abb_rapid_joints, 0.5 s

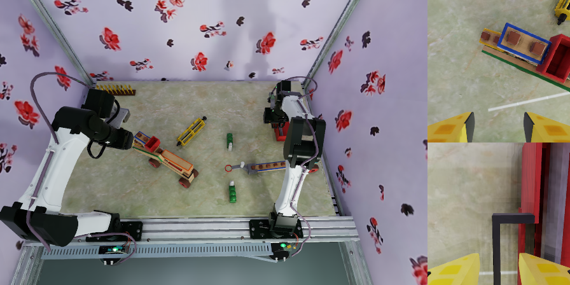R joints -6 125 97 -47 -2 -6, 476 -348 36, 26 1 -97, 0 -100 -1, 31. L joints -11 77 84 -80 1 1, 261 251 229, 29 -7 -95, -20 -98 1, 40. Camera -121 -44 912, 48 -3 -88, -2 -100 2
T_ROB_R: MoveAbsJ [-6.1,125.3,97.5,-47.2,-2.0,-5.6], vmax, fine, tool0;
T_ROB_R: g_MoveTo 31.4;
T_ROB_L: MoveAbsJ [-11.1,76.7,84.0,-79.9,0.8,0.6], vmax, fine, tool0;
T_ROB_L: g_MoveTo 40.1;

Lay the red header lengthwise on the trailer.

T_ROB_R: MoveAbsJ [-6.1,125.0,97.6,-47.7,-1.9,-5.3], vmax, fine, tool0;
T_ROB_R: g_MoveTo 0.0;
T_ROB_L: g_MoveTo 39.7;
